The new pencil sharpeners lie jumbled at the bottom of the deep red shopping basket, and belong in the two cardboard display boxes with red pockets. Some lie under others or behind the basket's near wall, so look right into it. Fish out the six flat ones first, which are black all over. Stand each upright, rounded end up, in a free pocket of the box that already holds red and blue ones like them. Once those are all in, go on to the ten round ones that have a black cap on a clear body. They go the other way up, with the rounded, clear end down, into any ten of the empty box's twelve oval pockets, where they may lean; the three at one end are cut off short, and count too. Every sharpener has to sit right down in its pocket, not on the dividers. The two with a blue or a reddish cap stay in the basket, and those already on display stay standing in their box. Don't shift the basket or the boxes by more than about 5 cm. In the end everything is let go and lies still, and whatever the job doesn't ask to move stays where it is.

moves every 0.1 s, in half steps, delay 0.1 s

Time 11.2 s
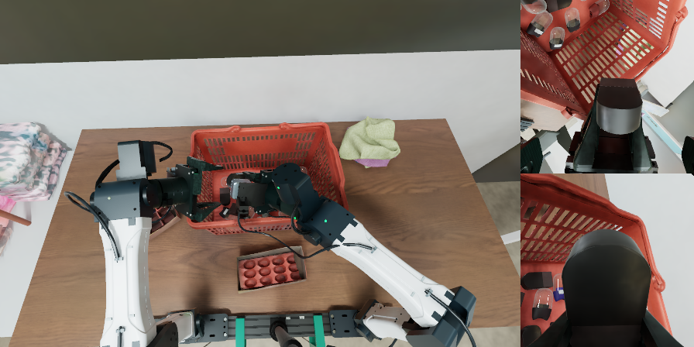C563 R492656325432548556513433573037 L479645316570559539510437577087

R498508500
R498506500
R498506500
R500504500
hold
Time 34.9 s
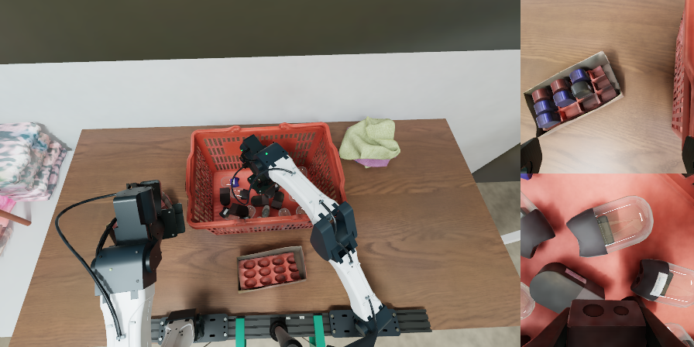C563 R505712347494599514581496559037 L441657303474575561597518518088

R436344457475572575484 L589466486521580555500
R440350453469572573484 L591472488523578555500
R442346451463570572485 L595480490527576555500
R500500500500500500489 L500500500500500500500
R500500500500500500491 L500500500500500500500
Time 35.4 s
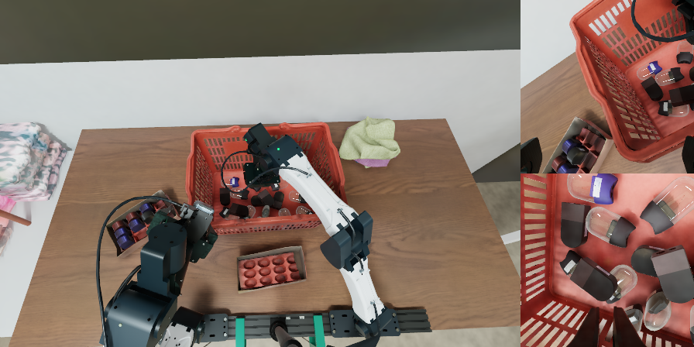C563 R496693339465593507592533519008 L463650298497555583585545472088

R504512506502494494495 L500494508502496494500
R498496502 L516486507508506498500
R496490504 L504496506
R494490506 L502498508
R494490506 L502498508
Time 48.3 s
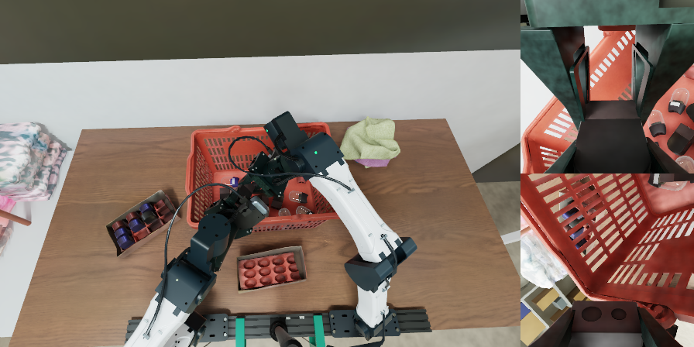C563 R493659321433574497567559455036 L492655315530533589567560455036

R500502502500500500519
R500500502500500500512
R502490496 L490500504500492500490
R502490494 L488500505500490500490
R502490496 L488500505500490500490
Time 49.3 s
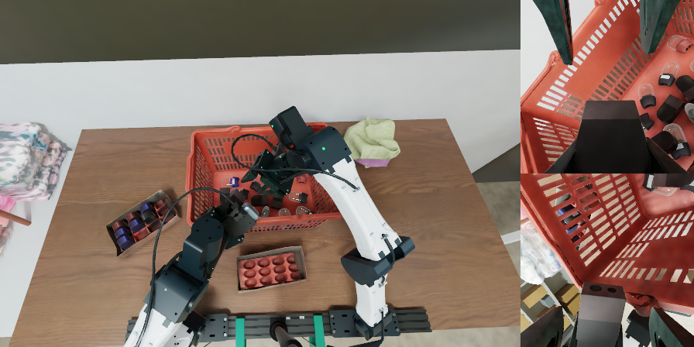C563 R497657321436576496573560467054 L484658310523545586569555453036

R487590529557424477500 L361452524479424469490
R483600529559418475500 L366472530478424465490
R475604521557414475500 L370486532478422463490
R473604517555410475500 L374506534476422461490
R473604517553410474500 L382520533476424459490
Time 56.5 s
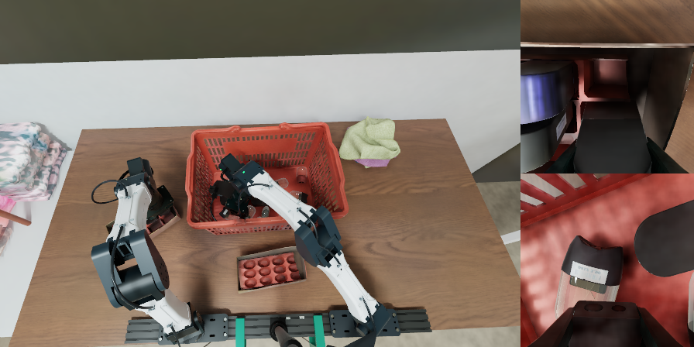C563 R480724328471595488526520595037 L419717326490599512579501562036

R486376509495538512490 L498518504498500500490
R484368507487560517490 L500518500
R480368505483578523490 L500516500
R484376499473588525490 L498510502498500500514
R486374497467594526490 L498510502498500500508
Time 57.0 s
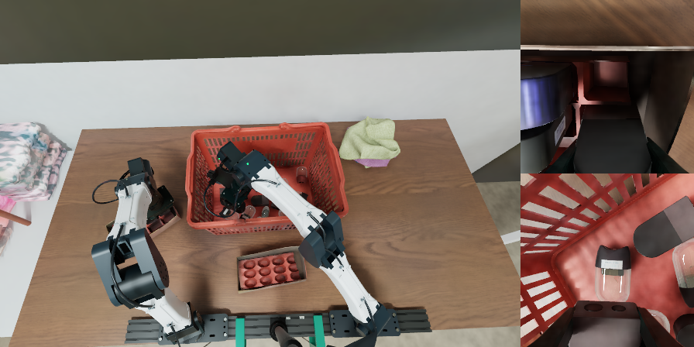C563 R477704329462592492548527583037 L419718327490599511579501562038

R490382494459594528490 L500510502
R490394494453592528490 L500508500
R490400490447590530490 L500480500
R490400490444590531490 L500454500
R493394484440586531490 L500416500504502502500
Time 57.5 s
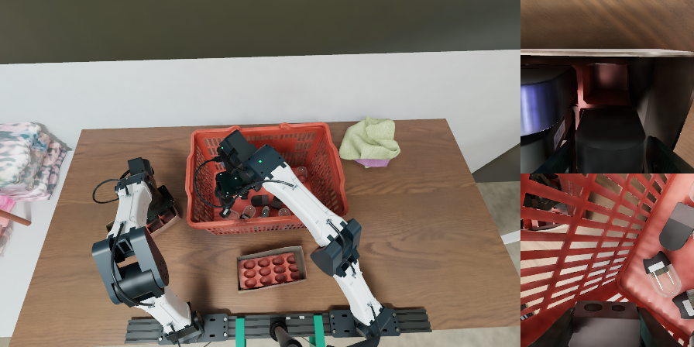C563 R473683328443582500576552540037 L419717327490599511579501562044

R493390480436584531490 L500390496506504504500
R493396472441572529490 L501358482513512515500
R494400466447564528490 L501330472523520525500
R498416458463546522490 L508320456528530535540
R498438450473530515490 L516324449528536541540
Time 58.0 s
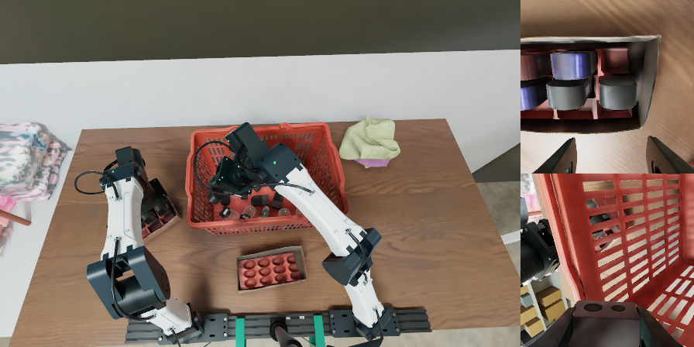C563 R472665325430572505570569485037 L419696323485598514580504559055

R498466462482516507490 L537342442524546547523
R497486480488510501490 L547358436520550553505
R498498494492508500490 L563380435517558557500
R500498496496506500490 L573402427513560559500
R500498496 L583428430511566559500
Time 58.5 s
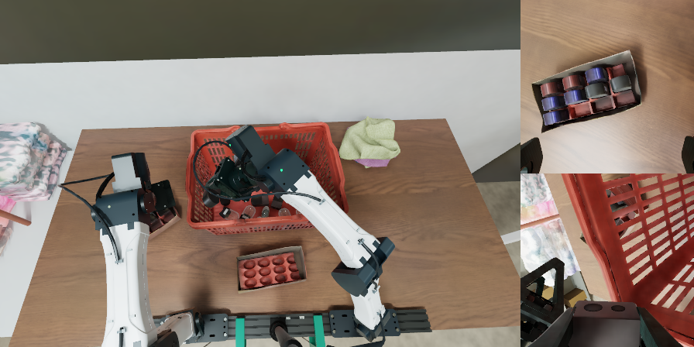C563 R472659320428569505565571473037 L430664314465584542591520535087

R500496496 L587440438513568559500
R498492498 L591456444517570557500
R500492498 L590466448519570555500
R500492500 L592478450524572553500
R502492502 L594484456526572549500
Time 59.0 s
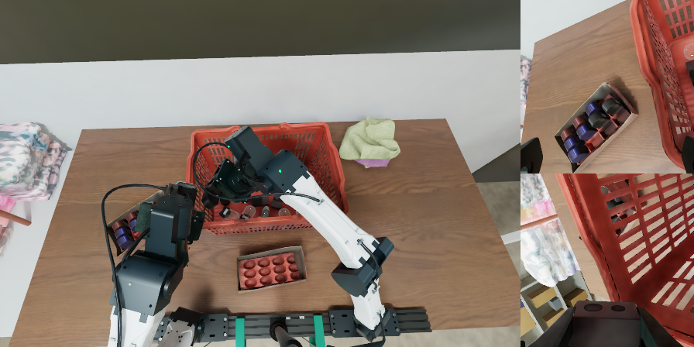C563 R471660319428569505565570471037 L453651303471561574588547495087

R502494502 L588496466526566545500
R502494502 L581504480524560541500
R500496502 L554518498517542533500
L533528516509528528500
L515532513501516522500
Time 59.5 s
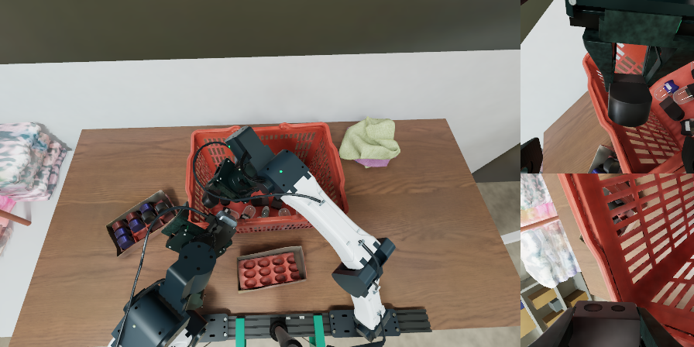C563 R472659319428569506565570471037 L471646300496538593571566476087

L508528502497512516500
L504522498496510510500
L504518496496508506500
L502518496496506506500
L502516496498506504500
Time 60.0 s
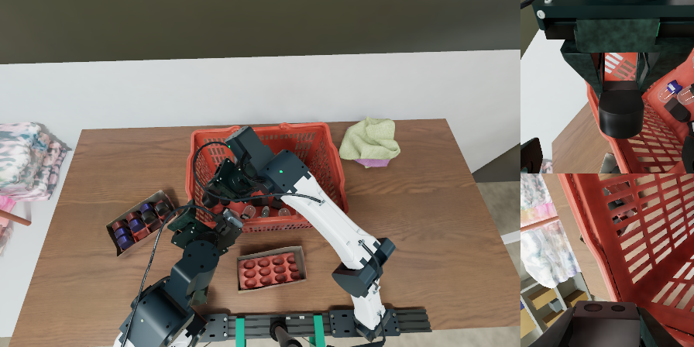C563 R472659320428569506565570471037 L473648301498537593565571473087

L500514496
L500508498
hold
hold
hold
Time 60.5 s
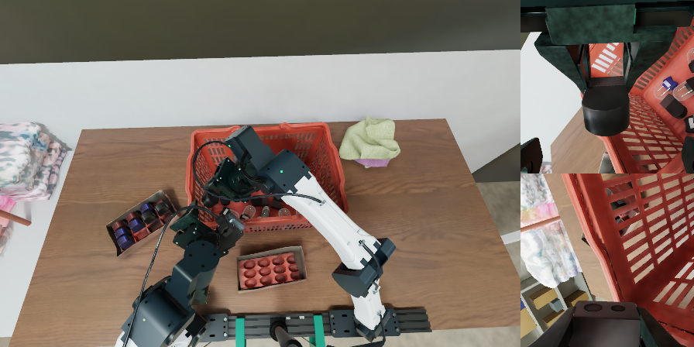C563 R471659320428569506565571471037 L473651301500539592563572470087

hold
L501502516498498498500
L501502532498496494500
L502508544498498494500
L508522552
L510526545494506500492
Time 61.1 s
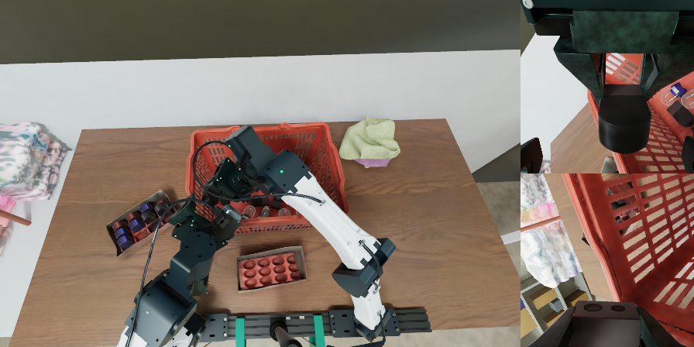C563 R471659320428569506565571471037 L472650306497536593567570475087

L511526533494506502492
L511516517496506502484
L508510506498504502484
L504504502498502500484
L502504502498502500485
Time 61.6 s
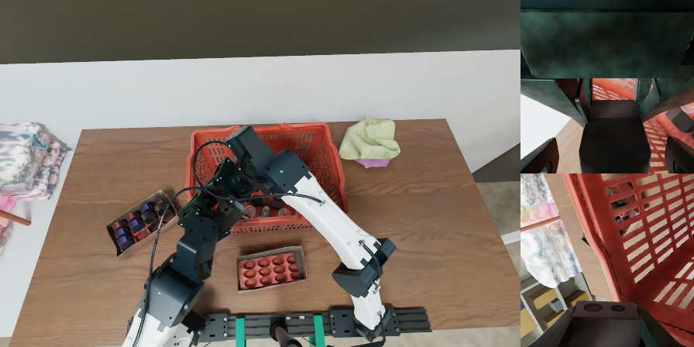C563 R471659320428569506565571471036 L473654312499539592566570472062

L502502502498502500490
hold
L502502502500500500484
L502502500500500500492
L500500500500500500484
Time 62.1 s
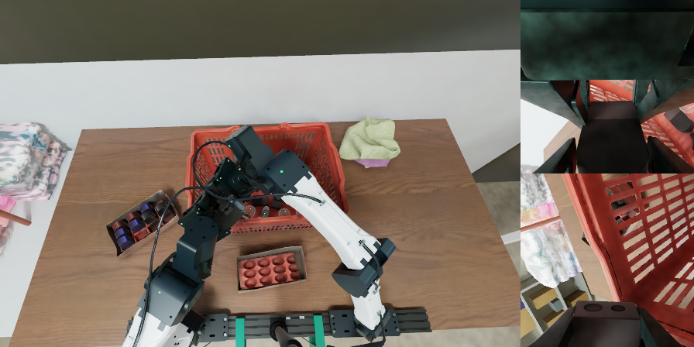C563 R471659320428569506565571471036 L473654312499539592566569471041

L500500500500500500484
L500500500500500500484
L500500500500500500484
L500500500500500500492
L500500500500500500492
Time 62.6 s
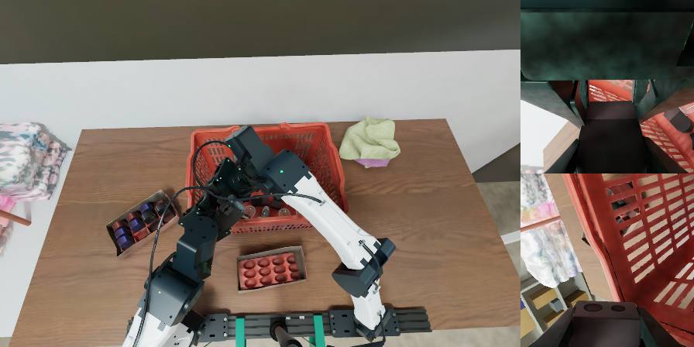C563 R471659320428569506565571471036 L473654312499539592566569471036

L500500500500500500492
hold
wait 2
R500502500500500500519
R500502500500500500519
R500502500500500500512
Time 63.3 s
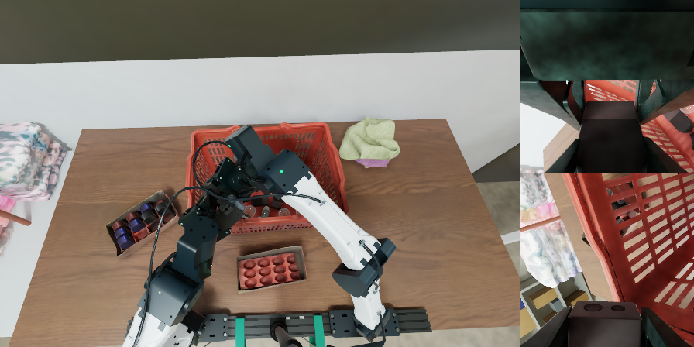C563 R471659320428569506565571471048 L473654312499539592566569471036

hold
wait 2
R526490501504494496500 L479490485494488498490
R552478502510490492500 L459480472488478493490
R569492513531472483500 L420468488483456481490
R579506532551456478500 L387452513485434469490
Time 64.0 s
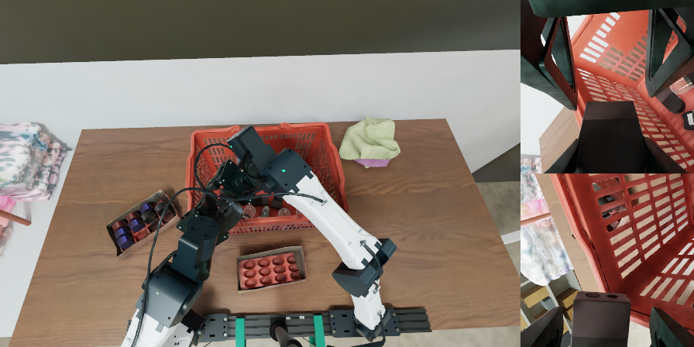C563 R475660318431572504569567475054 L470657309495548587566568467036

R574530537561440473492 L374470530482422461490
R568548539568430467492 L382494539478422455490
R564568537564424463500 L394518545478426449490
R564584537560420457500 L404532548481428445490
R562590541554416456500 L414546548485432443490
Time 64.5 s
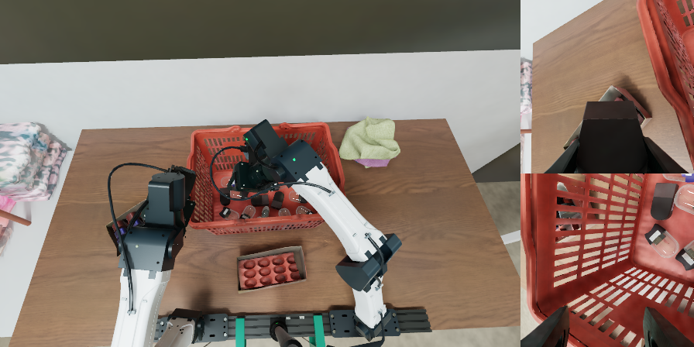C563 R487667325442581506580555525047 L443658316465570562588548495036

R560602545550414454500 L421558552485434441490
R558614545542410454500 L429574553483436441490
R558616543536408454500 L435582555485436441490
R558614541532406455500 L441592553485436443490
R558610541528404457500 L446596552485436445490
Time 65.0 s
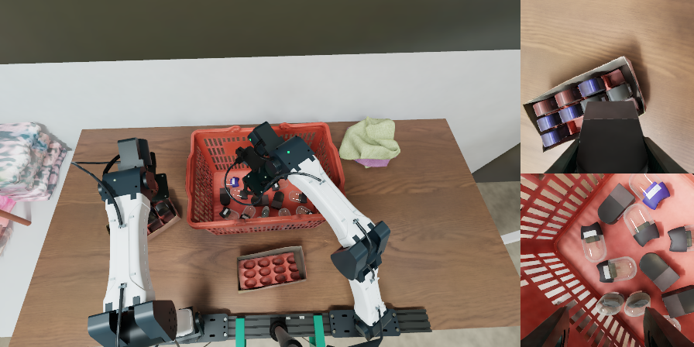C563 R497684332461592505561522576047 L424676325471591530593519531036

R558610539522402459500 L458598546488444453490
R556614539518402461500 L466596540492452462490
R544612536513412469500 L483574527497466474490
R537606532511424474500 L489552524503478486490
R523588523507446482500 L497522516506486492490
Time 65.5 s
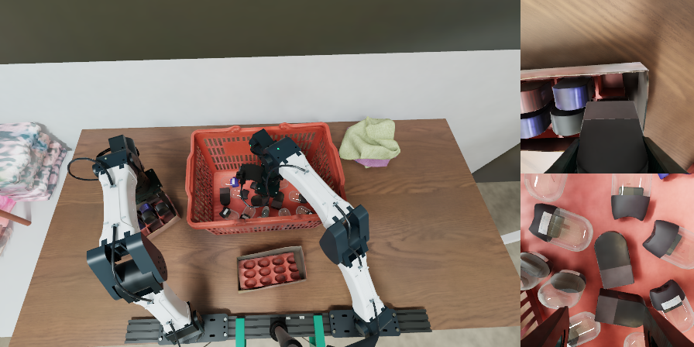C563 R505706338482598499510503599047 L415698332489599512582502556036

R520580509501466486500 L502514504500490494490
R518560501496482490500 L502512498498492496490
R516540499496492492500 L500510498498494496490
R514526499496498494500 L500510498
R514524499494500494500 L500510498
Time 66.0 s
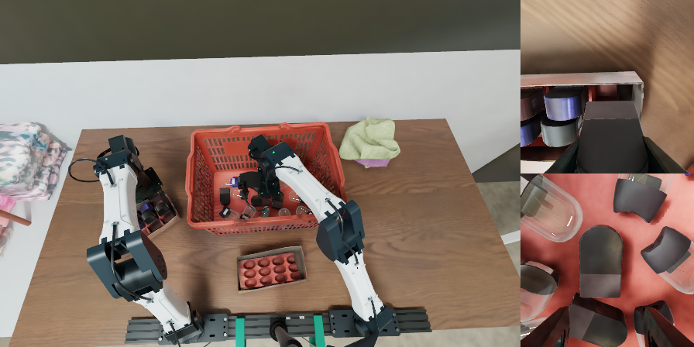C563 R507715340486599499490499600047 L415699333490599514581500559036

R512522499494502496500 L500508498
R512522499494502496500 L500506498
R512518499494502496500
R510514498
R506508496
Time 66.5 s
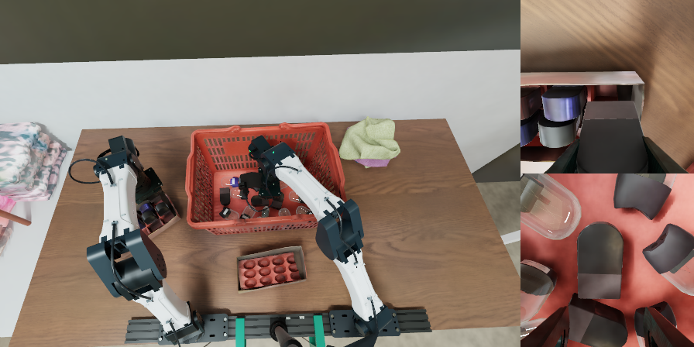C563 R507717341488599498490501600047 L415700333491599513579499561036

R502502498
hold
hold
hold
hold
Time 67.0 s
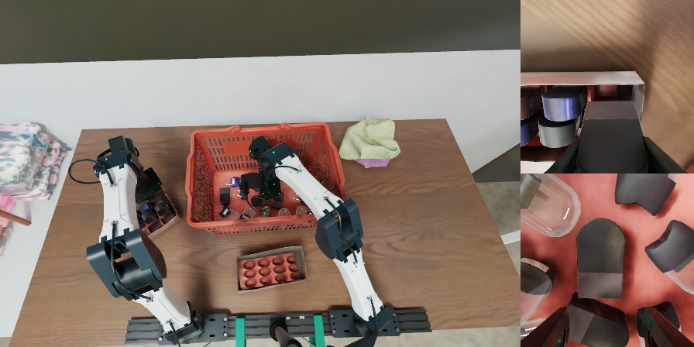C563 R508718341488599497491502600047 L415700333491599513579499561036

hold
R498518500498504500500 L502502498
R494538500494506500500 L506504496498502498490
R496558496488506497500 L504508498
R492570494488504497500 L504510500496502498490
R490554496490504502500 L500522504
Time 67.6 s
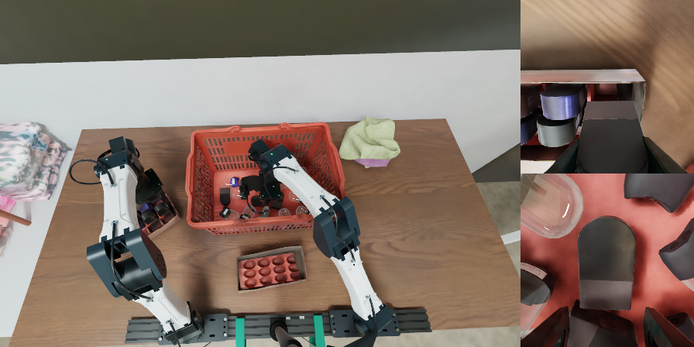C563 R509726339492599492492508599047 L415701333492599512579499561036

R490534498494504504500 L498530508494500498490
R490514498496504504500 L496534510
R490506500498504504500 L493536514496500500490
R490502500 L493532514498500500490
R490498502500502506500 L493532512496500500490
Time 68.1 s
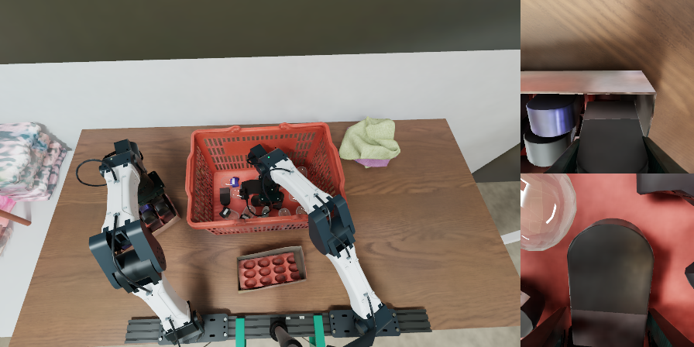C563 R509730339493599489492510599047 L415708333494600507579500561036

R490496502500502506500 L494526510
R490496502500502506500 L496522510498500500490
R490496502500502504492 L496518508498500500490
R492496504502502504492 L498518506498500500490
R494496504502502504484 L498510508
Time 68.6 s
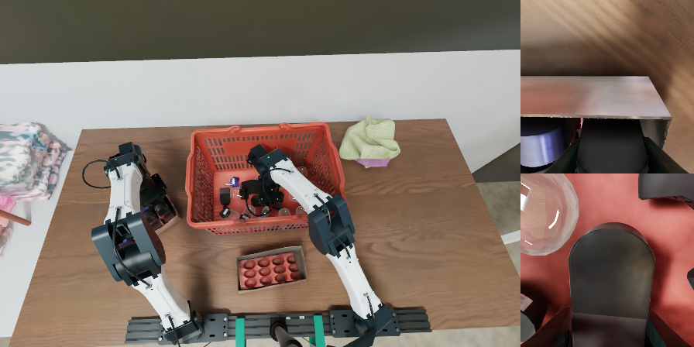C563 R508730339492599488493511599041 L415715333496600503579502561036

R496496502502500502484 L496500508
R500498498500500500484 L496498508
R500498500500500500492 L496496508
R500498500500500500492 L496496508
R500498500500500500492 L496496508
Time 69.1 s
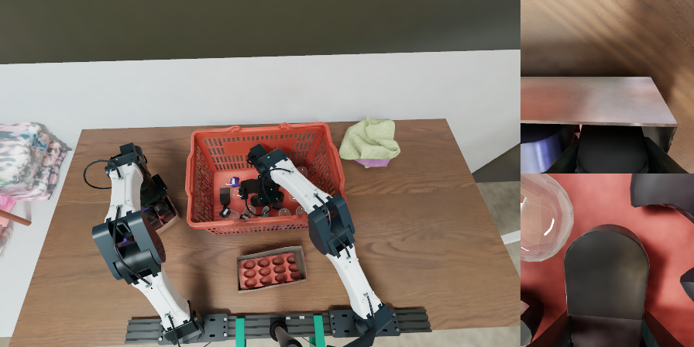C563 R507730339490599489493510599038 L415716333496600502579502561036

L498498508
L498498506
L498498504
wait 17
R504470502502500502490 L502506498498500498490
R506444502504500502490 L504514498496500496490
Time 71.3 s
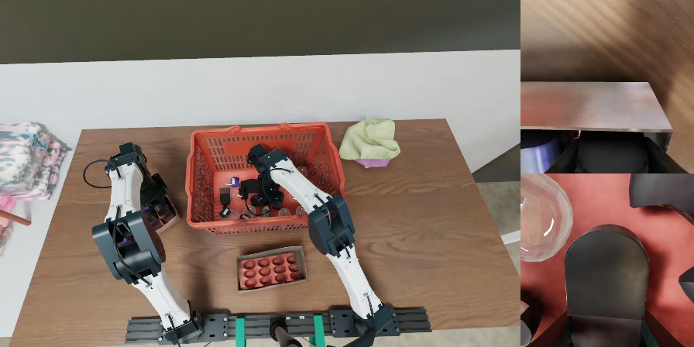C563 R507730339490599489493510599038 L414715334496600503579501561036

R494400504517500515490 L502518498494500496490
R479362511533498530490 L502518496494500496490
R460336506548498544490 L504510496
R444334499556496553490 L504502494
R441358487551494556490 L504500494498500498514
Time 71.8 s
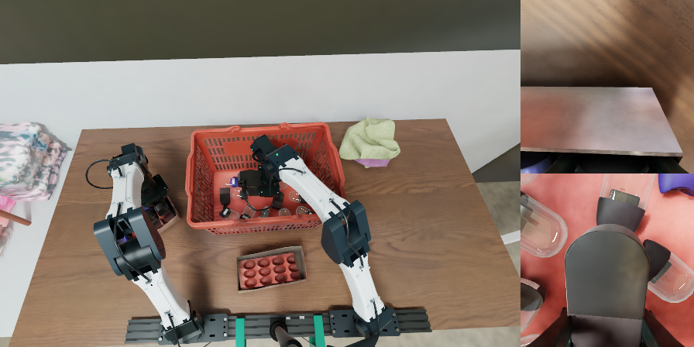C563 R503711344473596510493488599037 L414718335497600501579502561036

R433382473548490554490 L504500494498500498508
R430398465544488554490 L504500494
R428398465544486554490 L504500496
R430394465543484556490 L504476496
R430392465541484556490 L504452498
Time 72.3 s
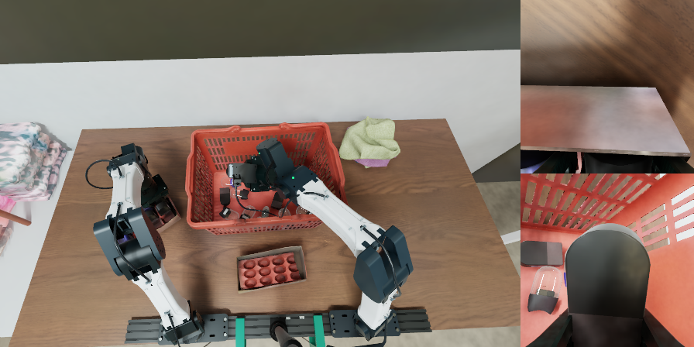C563 R485681346432558545504442581037 L414718334497600500579502561044

R434402459534484548490 L504424502504500498500
R434412453528486539490 L506406504506498498500
R448434452517490525490 L526384499519490489500
R460450454507494514490 L544366498529480481500
R481468467502498508490 L567352489535472470540
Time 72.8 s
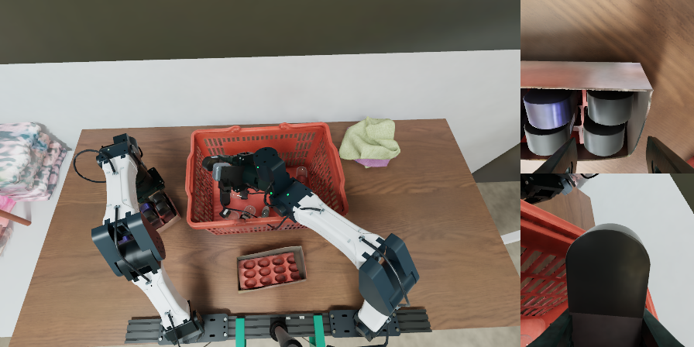C563 R472666342417530548514429569037 L417705334502600500578498563044

R495468482504502506490 L577338490544468464540
R502470490504504506490 L587340488546466456524
R502470492504504506490 L593348484542468450505
R502470490504502506490 L599356481537472446500
R502468490506502506490 L603358481535476444500
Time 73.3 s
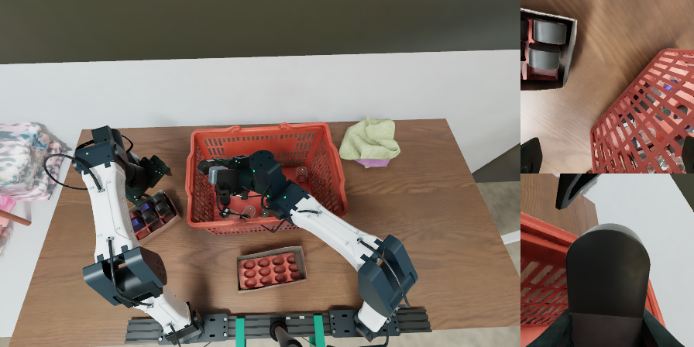C563 R470666340416529546514430570037 L431678331522594526561466572088

R502474490504502504490 L607358483533480441500
R502484492 L613356481533486439500
L617372485527492441500
R502510502 L617388487523498445500
R500512502 L602426501516502459500
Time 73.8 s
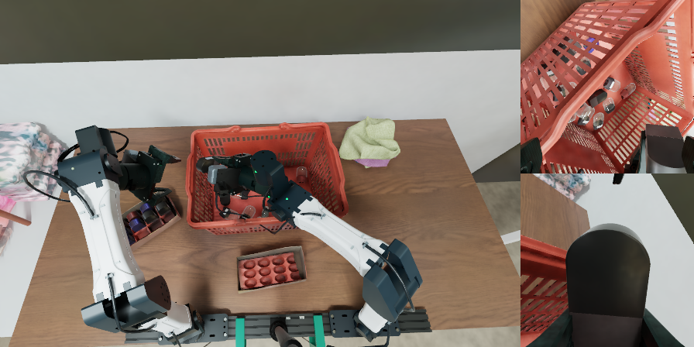C563 R470661339416525547516428568037 L448655329547576545534437570088

R500512500 L584460506511502470500
R500510500 L556486497503502480500
R500510500 L535496488497502488500
R500508500 L521494485498502492500
R500508500 L519492487
